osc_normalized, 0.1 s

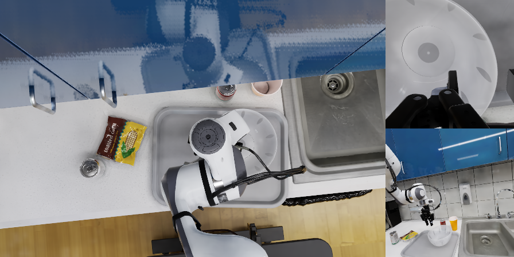R 494 -1 158, 1 -10 -99, 30 95 -10, 48. Camera 421 71 1372, 10 -1 -99, -11 -99 0

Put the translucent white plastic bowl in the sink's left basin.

[0.008, 0.006, -0.008, 0.000, 0.000, 0.000, -0.09]
